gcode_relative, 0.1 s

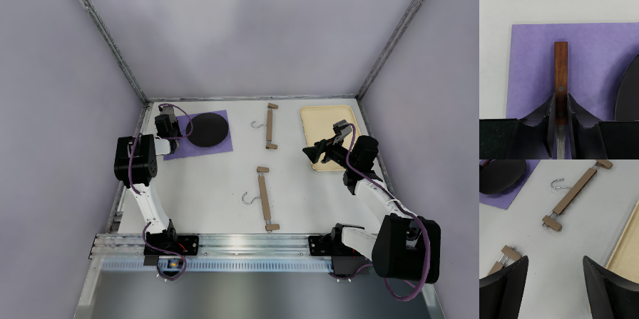R 336 -229 163, 77 59 -23, 54 -80 -26, 62. L 533 368 22, 87 14 -47, 16 -99 0, 13. Camera -109 21 864, 49 3 -87, 1 -100 -3

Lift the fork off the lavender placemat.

T1 G91 G1 X5.6 Y4.7 Z-6.6 A-3.2 B-1.7 C4.1 S53.3
T2 G91 G1 X0.1 Y-0.1 Z8.2 A0.0 B0.0 C0.0 S0.0
